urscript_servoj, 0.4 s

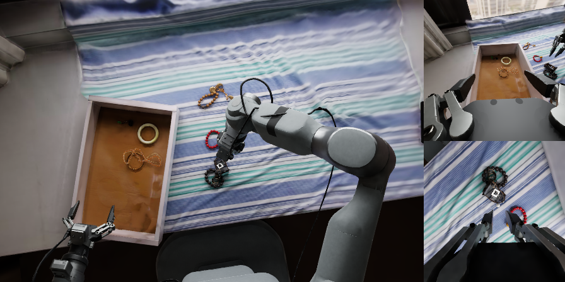R joints 29 65 -103 80 23 11 -50, 399 -87 71, -23 18 -96, 61 79 0, 29. L joints 119 -73 -71 -135 -24 28 35, 298 326 243, 77 -23 -59, -27 -96 1, 100. Camera 337 -35 1328, 8 -1 -100, -15 -99 0
servoj([0.4977, 1.1421, -1.7958, 1.4015, 0.4026, 0.1996, -0.8797]) # right
rq_move(180) # right
servoj([2.0759, -1.2703, -1.2341, -2.3549, -0.4214, 0.4919, 0.6081]) # left
rq_move(0) # left

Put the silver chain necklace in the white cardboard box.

servoj([0.4799, 1.1474, -1.7940, 1.3866, 0.3974, 0.1997, -0.8740]) # right
rq_move(182) # right
